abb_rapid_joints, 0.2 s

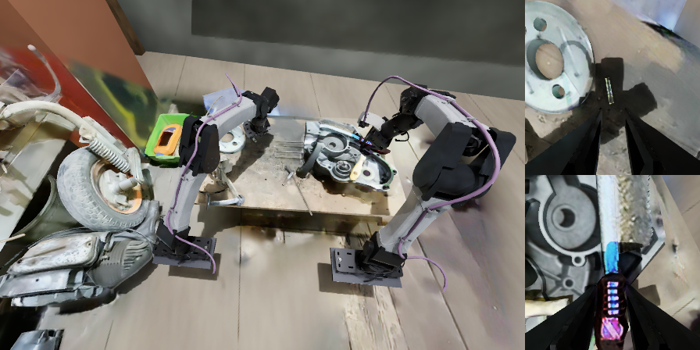R joints -12 114 93 -62 -23 -71, 412 -334 122, 21 35 -91, 87 -50 0, 38. L joints -29 141 125 -61 -19 -57, 488 102 64, 34 18 -92, 50 -87 1, 29. Camera -81 -17 720, 48 9 -87, 9 -99 -5
T_ROB_R: MoveAbsJ [-12.4,113.7,93.4,-61.9,-22.8,-71.1], vmax, fine, tool0;
T_ROB_R: g_MoveTo 37.6;
T_ROB_L: MoveAbsJ [-29.0,141.0,124.9,-61.5,-18.9,-56.8], vmax, fine, tool0;
T_ROB_L: g_MoveTo 28.8;

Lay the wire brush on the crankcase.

T_ROB_R: MoveAbsJ [-12.4,113.7,93.4,-61.9,-22.8,-71.2], vmax, fine, tool0;
T_ROB_R: g_MoveTo 0.0;
T_ROB_L: MoveAbsJ [-28.9,141.1,124.8,-61.7,-21.0,-58.0], vmax, fine, tool0;
T_ROB_L: g_MoveTo 28.2;
